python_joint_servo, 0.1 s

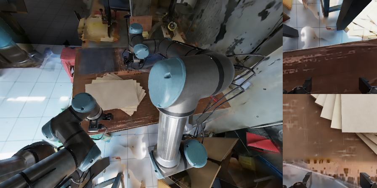R joints 93 -59 87 -118 -89 3, 653 -131 86, -1 2 -100, 1 100 2, 88. L joints 35 -104 146 -132 -90 -47, 277 135 59, 2 -1 -100, 16 99 0, 88. Camera 81 -1 757, 43 -19 -89, -21 -97 10
right.servo_j([1.623, -1.033, 1.521, -2.051, -1.556, 0.057])
right.gripper.move(0.088)
left.servo_j([0.603, -1.823, 2.545, -2.307, -1.562, -0.812])
left.gripper.move(0.088)

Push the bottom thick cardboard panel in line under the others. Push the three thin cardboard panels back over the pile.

right.servo_j([1.662, -0.977, 1.504, -2.077, -1.568, 0.098])
